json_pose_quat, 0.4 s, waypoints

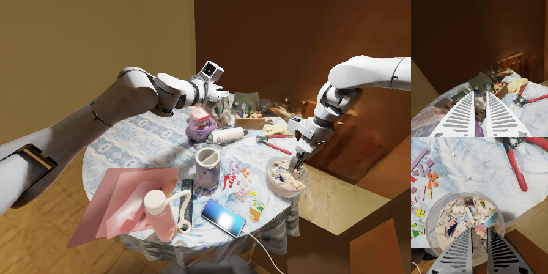R 493 -356 92, 1 0 -100, 50 -87 1, 33. L 678 -53 343, 79 -50 -36, -61 -73 -32, 23. Base. Camera 57 24 647, 75 -1 -66, -1 -100 1
{"right": {"position": [0.493, -0.356, 0.092], "rotation": [0.001, 0.967, 0.256, 0.006], "gripper": 0.033}, "left": {"position": [0.678, -0.053, 0.343], "rotation": [0.060, 0.741, -0.363, 0.561], "gripper": 0.023}, "base": [0.000, 0.000, 0.000]}

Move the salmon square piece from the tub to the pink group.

{"right": {"position": [0.490, -0.358, 0.085], "rotation": [0.003, 0.966, 0.257, 0.003], "gripper": 0.034}, "left": {"rotation": [0.059, 0.741, -0.363, 0.562], "gripper": 0.024}}
